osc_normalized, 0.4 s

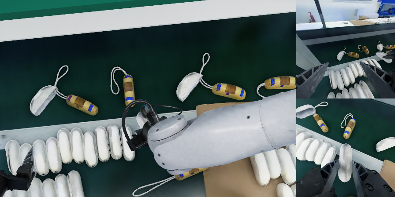R 403 7 70, 39 15 -91, 36 -93 0, 27. L 353 307 207, 78 -20 -59, -24 -97 1, 83. Camera 163 37 1001, 32 -4 -95, -12 -99 0

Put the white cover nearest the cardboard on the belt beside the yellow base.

[0.094, -0.013, -0.040, -0.007, -0.001, -0.050, 1.00, 0.000, 0.000, 0.000, 0.000, 0.000, 0.000, -1.00]
